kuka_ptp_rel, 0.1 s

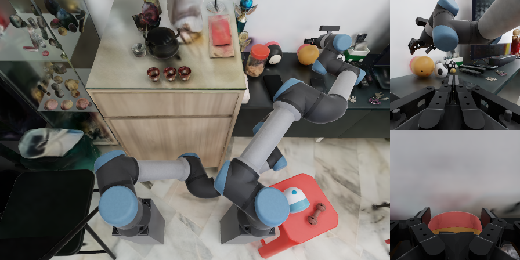R joints -219 -15 27 -149 -61 -25, 953 -694 263, 80 -2 -60, -3 -100 0, 78. L joints -248 42 -54 -172 -71 2, 552 -523 234, 66 -75 7, -75 -66 0, 1. Camera -152 18 1104, 51 -2 -86, 0 -100 2

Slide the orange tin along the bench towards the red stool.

R: PTP_REL {A1 0.07, A2 0.69, A3 -1.16, A4 0.45, A5 -0.05, A6 0.06}
R: GRIP(78.0)
L: GRIP(0.1)
